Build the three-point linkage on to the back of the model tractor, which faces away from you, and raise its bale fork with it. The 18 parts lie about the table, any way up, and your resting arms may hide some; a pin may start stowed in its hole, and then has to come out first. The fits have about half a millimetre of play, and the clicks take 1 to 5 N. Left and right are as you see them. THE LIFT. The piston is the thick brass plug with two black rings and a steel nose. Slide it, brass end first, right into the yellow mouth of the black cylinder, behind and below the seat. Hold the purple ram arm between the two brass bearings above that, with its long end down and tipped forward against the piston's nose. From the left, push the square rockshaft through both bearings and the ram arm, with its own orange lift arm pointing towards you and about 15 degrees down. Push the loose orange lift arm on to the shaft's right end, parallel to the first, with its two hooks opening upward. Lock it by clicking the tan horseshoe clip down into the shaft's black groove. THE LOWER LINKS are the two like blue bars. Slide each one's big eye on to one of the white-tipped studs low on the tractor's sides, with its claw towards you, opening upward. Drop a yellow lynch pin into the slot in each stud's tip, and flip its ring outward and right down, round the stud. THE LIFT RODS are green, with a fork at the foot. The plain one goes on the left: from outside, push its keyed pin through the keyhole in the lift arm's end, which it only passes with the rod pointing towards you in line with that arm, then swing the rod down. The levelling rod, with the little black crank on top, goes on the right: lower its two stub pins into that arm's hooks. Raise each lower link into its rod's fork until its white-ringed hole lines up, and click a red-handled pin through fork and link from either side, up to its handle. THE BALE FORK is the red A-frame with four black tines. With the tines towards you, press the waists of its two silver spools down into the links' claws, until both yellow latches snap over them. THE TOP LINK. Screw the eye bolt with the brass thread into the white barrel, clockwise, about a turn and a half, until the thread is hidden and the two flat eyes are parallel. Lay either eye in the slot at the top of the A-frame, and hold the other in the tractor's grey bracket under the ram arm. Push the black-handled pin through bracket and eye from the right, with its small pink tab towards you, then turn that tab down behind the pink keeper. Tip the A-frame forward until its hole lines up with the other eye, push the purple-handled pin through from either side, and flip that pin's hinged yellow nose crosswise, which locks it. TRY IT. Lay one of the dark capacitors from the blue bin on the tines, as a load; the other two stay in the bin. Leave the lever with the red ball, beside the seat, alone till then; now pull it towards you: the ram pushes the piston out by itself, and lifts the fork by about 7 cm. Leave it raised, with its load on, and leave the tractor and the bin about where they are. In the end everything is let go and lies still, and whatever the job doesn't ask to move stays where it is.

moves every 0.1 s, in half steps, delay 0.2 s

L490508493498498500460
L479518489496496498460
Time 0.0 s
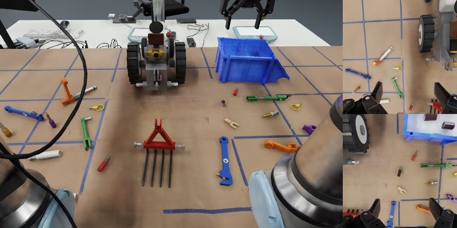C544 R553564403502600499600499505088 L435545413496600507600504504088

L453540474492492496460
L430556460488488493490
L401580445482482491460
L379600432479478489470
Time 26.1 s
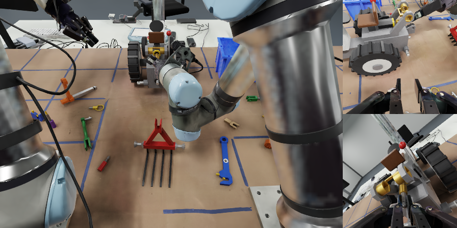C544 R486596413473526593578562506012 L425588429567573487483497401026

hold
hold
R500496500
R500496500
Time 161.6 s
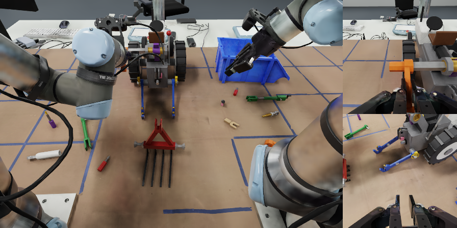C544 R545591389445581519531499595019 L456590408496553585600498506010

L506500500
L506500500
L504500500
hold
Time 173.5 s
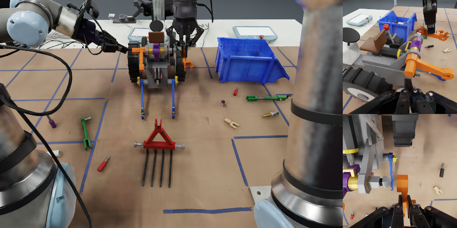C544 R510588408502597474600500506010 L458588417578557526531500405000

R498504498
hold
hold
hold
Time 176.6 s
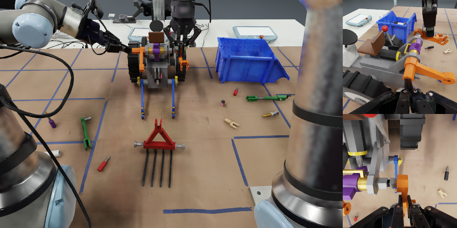C544 R507588409498597478600503506010 L461588417578557526531500405000

R472504497
R470504496
R466504496
R466502496
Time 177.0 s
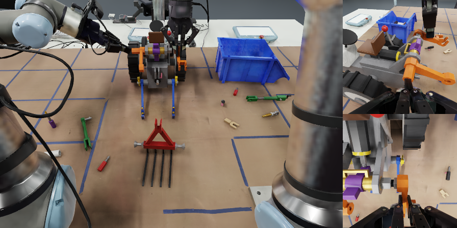C544 R505588409498597478600503506010 L461588417578557526531500405000

R466504496
R472504497
R474504497
R500500500
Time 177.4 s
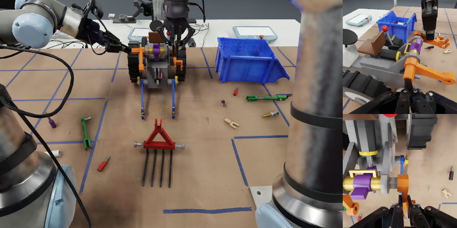C544 R502588409499597478600503506010 L460588417578557526532500405000

R500500500
hold
hold
hold
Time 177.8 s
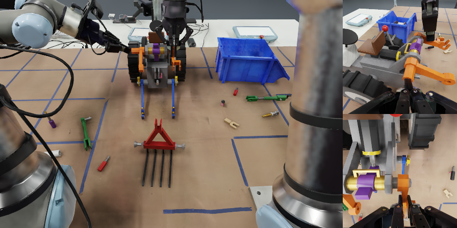C544 R500588409499597477600503506010 L460588417578557526532500405000

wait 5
R498500500
R494500500
R490500499
R486500499
R484500499
R482500499
R484502499
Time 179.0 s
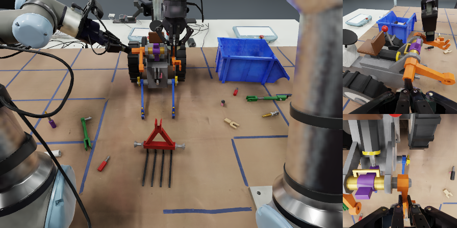C544 R500588409498597477600503506010 L461588417578557526531500405000

R486502499
R490502499
R492502500
R494500500
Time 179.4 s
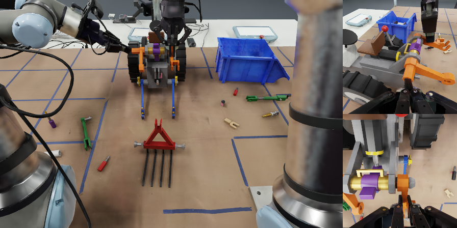C544 R499588409499597477600503506010 L461588417578557526531500405000

R496500500
hold
hold
hold
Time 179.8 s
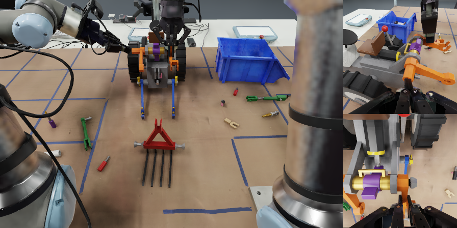C544 R498588409498597477600503506010 L461588417578557526531500405000

R498500500500500498514
R498500500500500498512
R498500500500500498512
R498500500500500500512
R498500500500500500512
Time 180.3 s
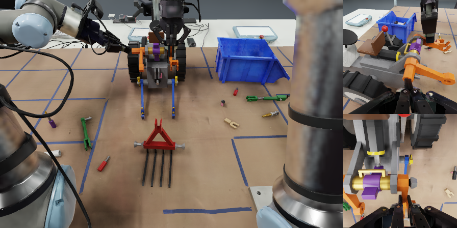C544 R498588409499597477600502506010 L461588417578557526531500405000

hold
hold
hold
hold
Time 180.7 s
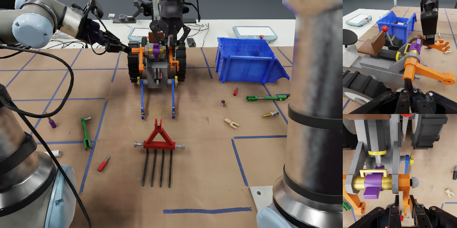C544 R498588409499597477600502506022 L461588417578557526531500405000

R502494502 L492500500
R502486504 L482500499
R510472505500498500500 L461502482498498504500
R516460505500496498500 L442502467496496508500
R542458494500488496500 L420506430491494516500
R565458483498482496500 L403510395487490521500
R598482467498470494511 L395514358484488529500
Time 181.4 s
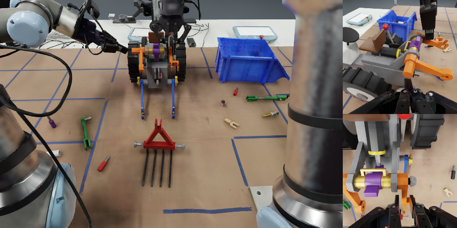C544 R499586409500597477600502507022 L457588415577558526532500405000

R625510450495460490511 L391518330480484533500
R647548438493452488511 L395518322480484535500
R660574430491448488511 L401520323480484535500
R666596426489444487506 L422516352484486529500
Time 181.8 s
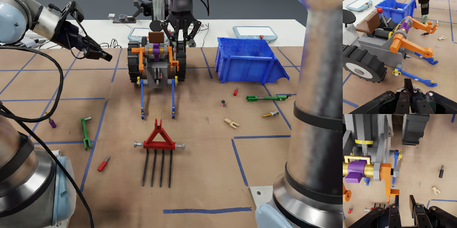C544 R509583406505597476598499517024 L444589400569568526537498407000

R670610425487442487500 L438514381487488523500
R670618425485442487500 L460510422491492516500
R668622425483442487500 L476508453494496508500
R644626427481442487500 L487506473
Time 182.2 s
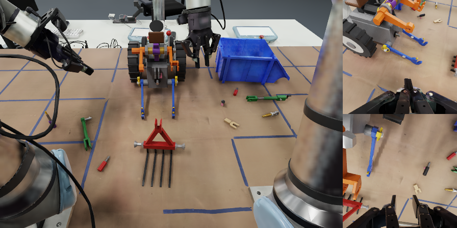C544 R529594397516595474592495539033 L434590382558578525543497410000

R618630430481444487500 L493504486
R573626440481450487500 L496504492
R537620448483454489500 L498504496
R508600460484464491500
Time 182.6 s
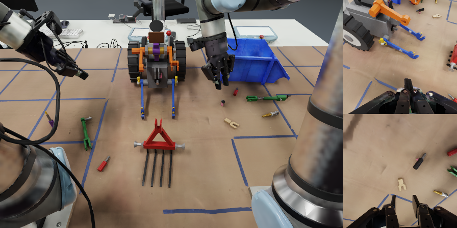C544 R546610389528592472579494561033 L432591378556579524544497410000

R489580471488472493500
R487554481492482496500
R489532489496488498500
R492518494498494500500
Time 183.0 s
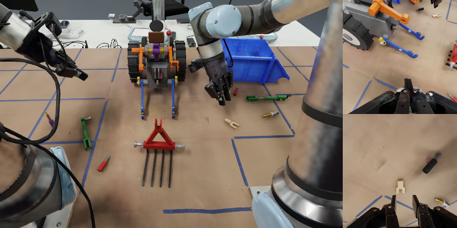C544 R549622384536589471569496573033 L432591377556579524544496410000

R496508496
R498504498
hold
hold
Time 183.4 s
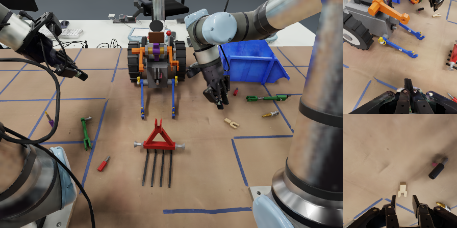C544 R548625383537588471566496575033 L432591377556579524544496410000

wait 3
R504508498498502498500
R508516496
R516534491496504498500
R525548487494506496500
R531556486494506496500
R531558484494506496500
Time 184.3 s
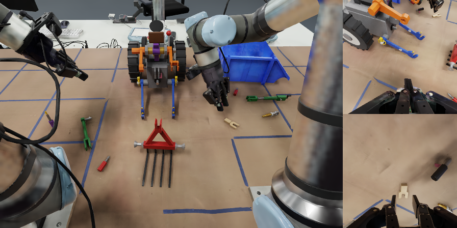C544 R549627382538588470566497575033 L432591377556579524544496410000

R529554483496504498500
R527550483
R521540487
R519532489
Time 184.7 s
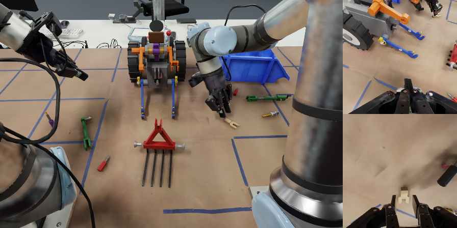C544 R552634380538587467568498574033 L432591377556579524544496410000

R512522493
R508512496
R506506498500500500468
R504502500500500500468
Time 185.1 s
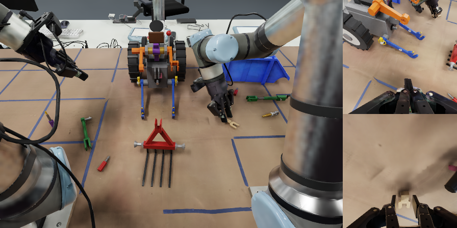C544 R554638379538586467568498573033 L432591377556579524544496410000

R504500500500500500468
hold
R502500502500502500475
R502500502500502500485
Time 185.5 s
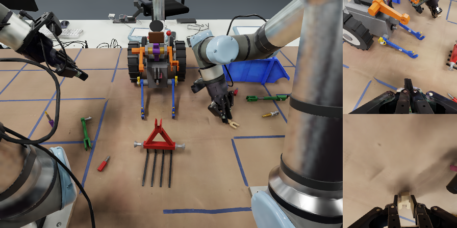C544 R554639378538586467568498573020 L432591377556579524544496410000

R502500502500500500485
R500500502500500500485
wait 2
R500490500
R500482500
R496460502500500502490
R494438506500498506490
R479412519501492520490
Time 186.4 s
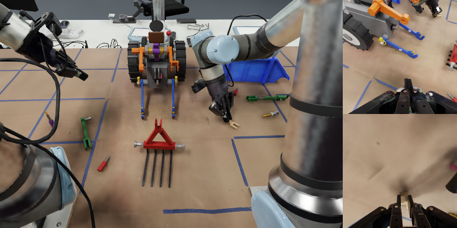C544 R555638378538586467568499573015 L432591377556579524544496410000

R464392530502486536490
R441378549505476560490
R422368566508468581490
R406364579513460595490
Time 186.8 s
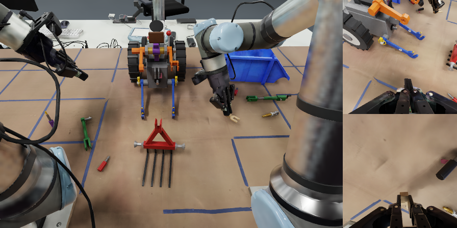C544 R552628381530590468565505576015 L432591377556579524544496410000

R393360591519454605490
R387356596528450610490
R385352600536448612490
R385350600546450611490
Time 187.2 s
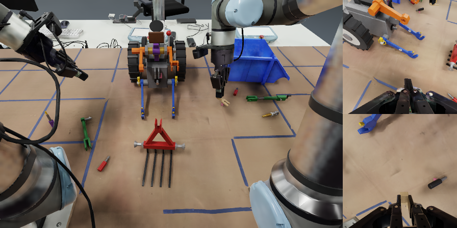C544 R542614389502596473549523584015 L432591377556579524544496410000

R385348602554452609490
R385350600563456605490
R385350600569458604490
R387362586571464596490
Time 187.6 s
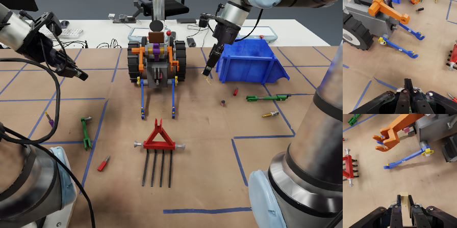C544 R528598400461591485519524595015 L432591377556579524544496410000

R388374572572470588490
R397398551564476575490
R404418531559482563490
R423442516546488546490
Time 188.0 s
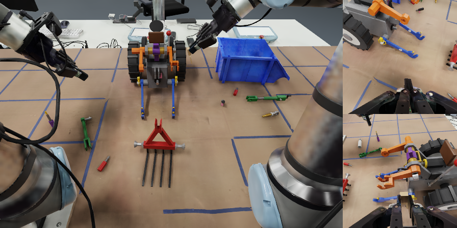C544 R514582411429570499498499600015 L432591377556579524544496410000

R440460505534492536490
R460476500521496521490
R474486497511496513490
R484492497506498506490
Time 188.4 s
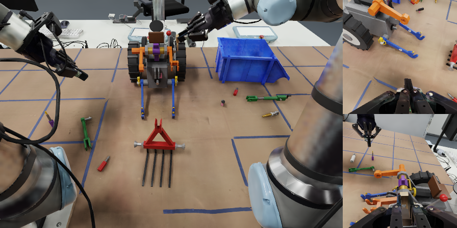C544 R504574415415552508495477597015 L432591377556579524544496410000

R490496497
R494498498
R496500498
hold
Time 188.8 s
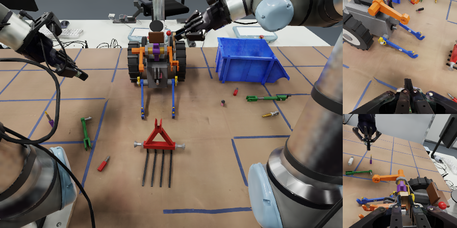C544 R502572415413548509495474596015 L432591377556579524544496410000

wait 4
R500502502
R500506502
R500510502500502498490
R498512504
R498512502500504496490
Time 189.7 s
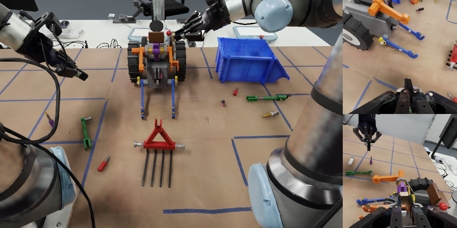C544 R502573414413548509495474596015 L432591377556579524544496410000

R496512502
R494508502
R494506502
R494504502
